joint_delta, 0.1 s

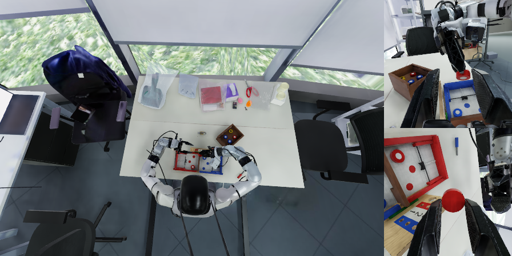R joints -78 -75 72 0 12 -54 37, 236 -37 164, -6 83 -56, 25 55 79, 25. L joints -48 52 -37 12 -64 -8 -76, 260 27 194, -19 -98 10, -98 18 -8, 38. Camera 70 26 1122, 32 0 -95, 5 -100 1

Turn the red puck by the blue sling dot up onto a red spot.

R531522441555491443462475 L496498498494502503505501
